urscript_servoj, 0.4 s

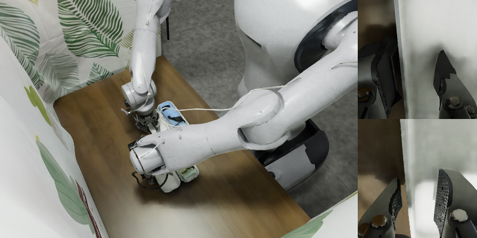R joints -6 -67 -24 -72 155 33 -55, 419 -131 15, -5 0 -100, -100 -3 5, 29. L joints 9 -90 30 -32 22 -50 -31, 489 60 15, -6 -17 -98, -100 2 6, 28. Camera 587 410 873, -28 -50 -82, -87 50 -1
servoj([-0.0993, -1.1614, -0.4109, -1.2565, 2.7048, 0.5743, -0.9535]) # right
rq_move(194) # right
servoj([0.1557, -1.5776, 0.5169, -0.5537, 0.3831, -0.8704, -0.5412]) # left
rq_move(195) # left

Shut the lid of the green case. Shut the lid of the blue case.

servoj([-0.0842, -1.1102, -0.3817, -1.3640, 2.7201, 0.5394, -1.0161]) # right
rq_move(195) # right
servoj([0.0871, -1.4771, 0.5026, -0.7767, 0.3300, -0.7762, -0.6221]) # left
